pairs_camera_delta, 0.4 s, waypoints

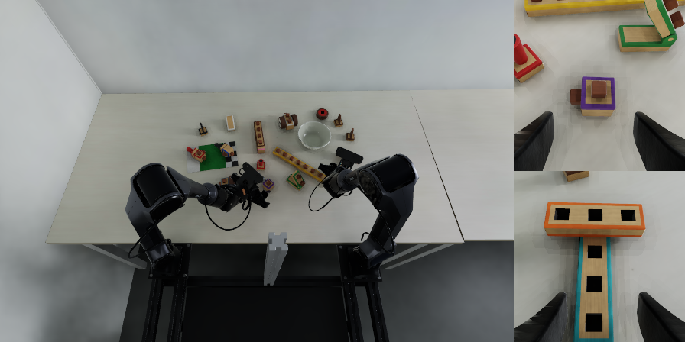R 321 3 1016, 38 -18 91, 86 44 -27, 53. L 12 57 973, 50 -8 86, 70 62 -35, 62. Camera 934, 0 -48 -88

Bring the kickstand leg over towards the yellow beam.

R: position x=+11 y=-14 z=+33 rotation rx=+1.3 ry=-0.3 rz=+0.3 grip=+1 | L: position x=+0 y=+0 z=+0 grip=+1
